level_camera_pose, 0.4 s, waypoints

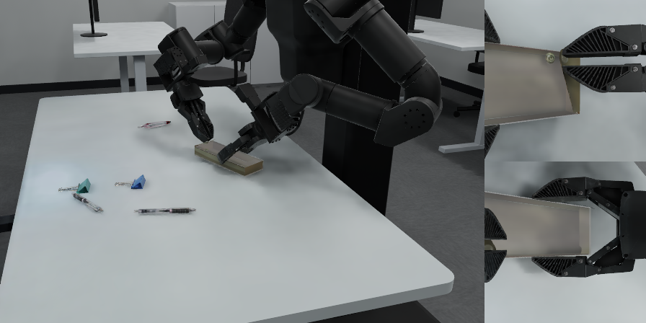R -101 467 1375, 46 78 -42, -68 0 -74, 11. L -31 517 1348, -54 68 49, 68 1 73, 77. Camera 540, 0 37 93, 100 -1 0
R475617594546578458432500426011 L492629587446568549568501573077

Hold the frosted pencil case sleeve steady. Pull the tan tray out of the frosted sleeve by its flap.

R472615596560557444432499426000 L493631586448570548568500573066
